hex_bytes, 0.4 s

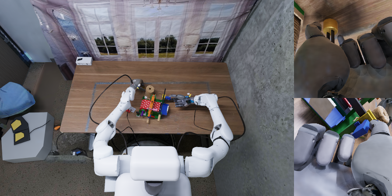R 192 1234 676, -100 -1 -2, 1 -100 0, 38, tips -69 -136 234, -64 -183 234, -26 -135 139, -12 -143 129, 5 -151 122. L -23 1313 830, 26 96 8, -25 -1 97, 44, tips -72 142 219, -72 195 219, -32 147 125, -13 153 117, 9 153 118. Camera 1335, 1 88 48, 100 -1 0

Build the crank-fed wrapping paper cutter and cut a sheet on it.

8008008008008008009088008008008008008008008008008008008008008008007FD7F78688008008008AB800800800800800800800800800800800800800800800
